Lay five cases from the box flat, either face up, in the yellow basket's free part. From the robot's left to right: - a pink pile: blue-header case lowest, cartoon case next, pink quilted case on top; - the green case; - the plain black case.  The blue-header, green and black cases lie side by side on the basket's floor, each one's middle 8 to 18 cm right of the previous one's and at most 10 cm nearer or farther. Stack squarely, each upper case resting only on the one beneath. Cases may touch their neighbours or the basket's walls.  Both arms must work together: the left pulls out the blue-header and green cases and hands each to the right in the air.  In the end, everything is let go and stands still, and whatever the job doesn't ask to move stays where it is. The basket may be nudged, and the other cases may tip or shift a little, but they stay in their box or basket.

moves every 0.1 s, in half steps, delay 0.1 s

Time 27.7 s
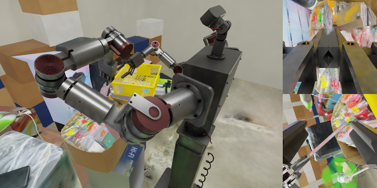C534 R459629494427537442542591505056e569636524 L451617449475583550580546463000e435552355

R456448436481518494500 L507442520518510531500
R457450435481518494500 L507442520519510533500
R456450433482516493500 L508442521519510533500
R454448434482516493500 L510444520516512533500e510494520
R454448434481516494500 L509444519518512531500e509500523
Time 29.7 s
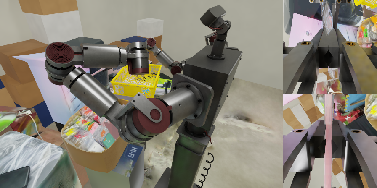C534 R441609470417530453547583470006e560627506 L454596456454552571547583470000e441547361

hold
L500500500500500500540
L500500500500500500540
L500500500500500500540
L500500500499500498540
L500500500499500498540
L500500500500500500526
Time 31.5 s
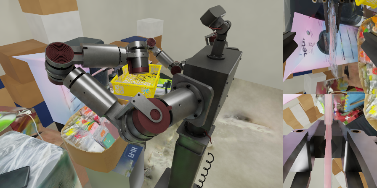C534 R442611471418532452548584473006e560628508 L454595456453552571548583471080e441547361

R519544556516490498496e507506540
R526552570520488500496e511510552
R536560583524484499496e515510561
R548562593524480499496e517508567
R558556599524478502496e523508572
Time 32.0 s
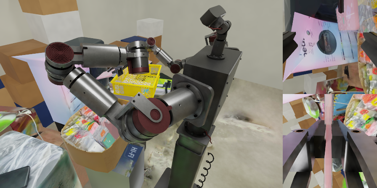C534 R450624488425541448549587499006e563629521 L454595456453552571548583471080e441547361

R567552602526476506495e528508576
R576546603526476508495e534506577
R582536601524474509495e538504576
R587528595523474511495e540500572
R589518588519474513495e542498568
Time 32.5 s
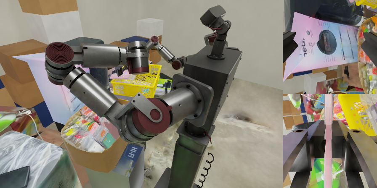C534 R470635512435548441537587532006e571630539 L454595456453552571548583471080e441547361

R588512579518476514495e543498563
R582506571515478514495e542496554
R574502560512480513495e536496546
R560498548511486512495e532496536
R545498534509490509495e524498527
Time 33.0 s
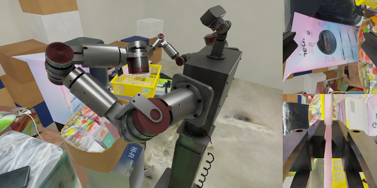C534 R490636528442549435517585549006e580629551 L454595456453552571548583471080e441547361

R527500520504494505495e515498517
R511500509e508500507
R502500503
hold
hold
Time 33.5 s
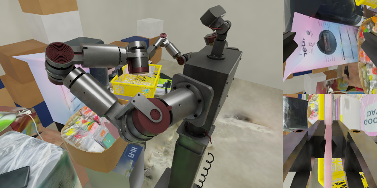C534 R493636531442549434513585551006e583629554 L454595456453552571548583471080e441548362

hold
L495516504499498498500e499506506
L481560509495490494500e499520526
L468618514490480490500e499540550
L460670510485476489500e502560570
L464704499483474490500e504578576
L474720482483476490500e509592577
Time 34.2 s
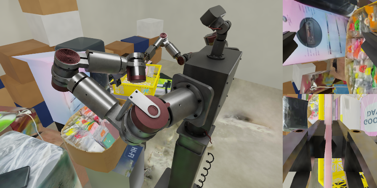C534 R493636531442549434513585551006e583629554 L445627458446561558560576475080e441558372

L489716468482482493500e512598568
L502692459486486495500e515594558
L510652460488492497500e516576543
L512594472492498499500e511550525
L506538488e504520509
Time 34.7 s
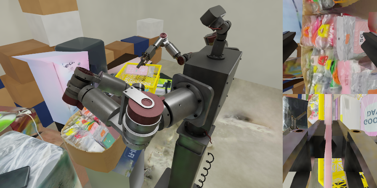C534 R493636531442549434513585551006e583629554 L444669450443569544566571475080e444577385

L503510498
hold
hold
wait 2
R498512501 L497510502500500500460
R496524501 L494520505500500500460
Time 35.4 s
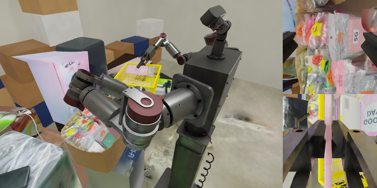C534 R493637531442549434513585551006e583629554 L444670450443569545566571475071e444580386

R497518500 L494516502500500500460
R497520500 L494516502500500500460
R496524501 L489520505500500500474e487528489
R497518500 L491514501500500500488e487528489
R496518501 L493518500
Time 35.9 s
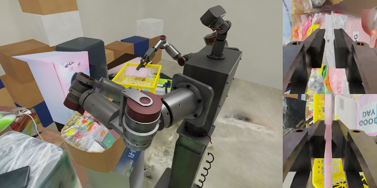C534 R492641531442548434513585551006e584631553 L442675451443569545566571475011e444583386

R491524501 L490522503
R493518500 L493516500
R493518500 L494516499
R490522503 L492520503
R494516502 L494514502e493524490
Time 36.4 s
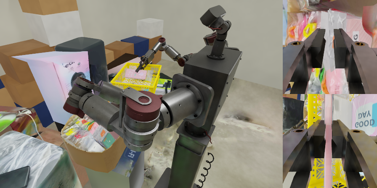C534 R490647532442548434513585551007e584632553 L440679452443569545566571475011e442587385

R496518501 L497510500e493524490
R493524500 L497512500
R494518499 L500508500
R495518496 L502506499
R494526495 L505506496
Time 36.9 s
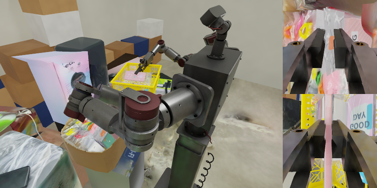C534 R488651532442548434513585551007e584633552 L440681452443569545566571475011e441590383

R496520495 L503504498
R495518496 L508502497494500485500
R493524498 L512500496488500469500e465472456
R496518498 L508498497493498478500e474486464
R496518495 L505498496493496478500
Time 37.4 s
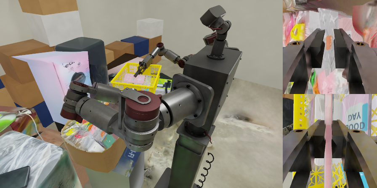C534 R487656531442548434513585551007e584634551 L441681451452578541574561472012e438587379

R494524495 L509500496488500469500
R496518495 L505498496493498478500
R495518494 L503496498495496479500
R492524493 L508502497490500473500
R494518495 L501496502496498481500
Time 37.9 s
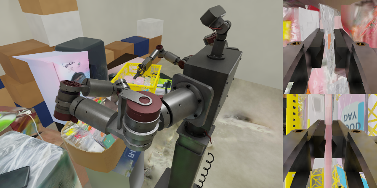C534 R486661530442548434513585551007e585635550 L445683450472590533586539465012e434582372

R496514495 L502500499495496479500
R494518495 L505508496489498471500
R495518494 L503508500489496468500
R496516495 L501510502489496468500
R498512497 L501512502488498467500
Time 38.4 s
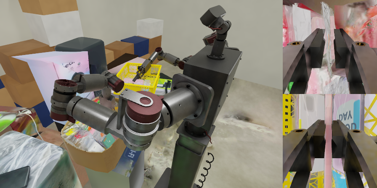C534 R484665529442548434513585551006e584636549 L444684450494597525592515464012e433580370

R499510498 L501512502488496467500
R502506499500500500540 L504508499493496480488
R502502499500500500540 L506504498498496494488
R500500500500500500532
R500500500500500500513
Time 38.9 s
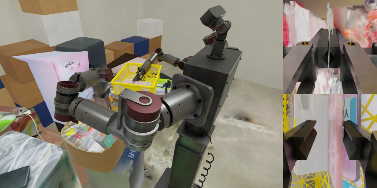C534 R485667529442548434513585551044e585637548 L445685450508598520594500465001e433582371

hold
hold
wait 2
R504494505 L500488500
R508488511 L498476501
R510486517 L498472501
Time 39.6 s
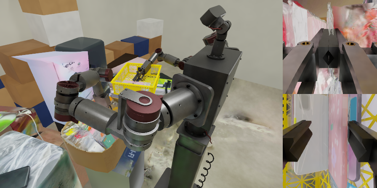C534 R485667529442549434513585551046e584636549 L445684450508598520594499465000e433581371

R510488517 L498472501
R500464503 L498436501
R490438490 L497402502
R487450485500500500511 L496418505
R488474484497502500511 L498452504
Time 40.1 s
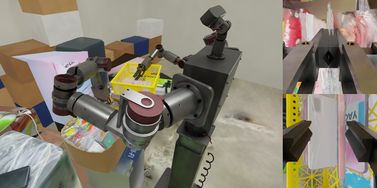C534 R485657530442549435514585551049e584635550 L445667450508598520594500465000e434575370

R488486484497504500507 L498470501
R488488484497504500500 L498470501
R488488484496504498500 L498470501
R490486483496504498500 L498470501
R488486484496504498500 L500470500
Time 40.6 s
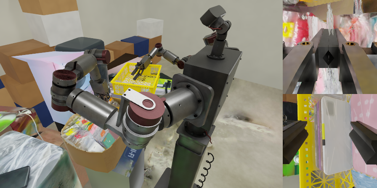C534 R482653525441547435517586547056e582635548 L444660450508598520594499465000e434570369

R491490487 L501472502
R489490485497502500500 L500472500
R488488484494504499500 L502472499
R488486484494506499500 L502470499504500502500
R488486484496504498500 L500470497
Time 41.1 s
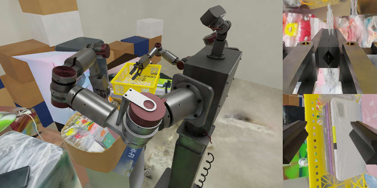C534 R479650522439546435520588543056e580635545 L445653449508598520594500465000e435567368

R490488483496504498500e489502481 L500470497
R488488484496504498500e490504480 L500470497502500503500
R489488481494504499500 L500470497
R489490485494504499500 L500472497
R489490485496504498500 L502474496504502502500
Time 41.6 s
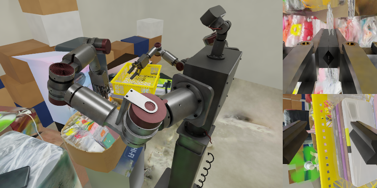C534 R476647518437544436523589538056e578636541 L446646449506597522593502464000e434564366

R488488484496504498500 L505474494506502505500
R489486481496504498500 L505472494506500505500
R489486481496506498500 L504470495506500505500
R488488484494506499500 L505470494506500505500
R488488484494504499500 L504470492506502505500
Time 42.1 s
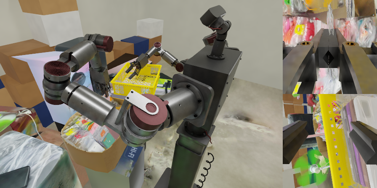C534 R473644513435543437527590533056e577637538 L447640446503596526593507464000e434560361

R488488484495504496500 L502470493506502505500
R489490485 L502474493506500505500
R475474466490510497500 L506456498513504515500
R461458447482518493500 L510434503519506526500
R457452435482516493500 L509430513521510532500
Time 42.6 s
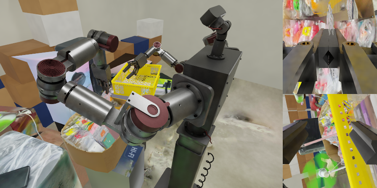C534 R468638507431540440534592522056e574637533 L449629445493593535591521464000e434556356

R457452435482516493500 L507438520521512532500
R454450434482518493500 L507442520521510532500
R454450434484518495500 L507440520519510533500
R456450433482516496500 L507440520519512533500
R457450435481516494500 L507440520518510531500
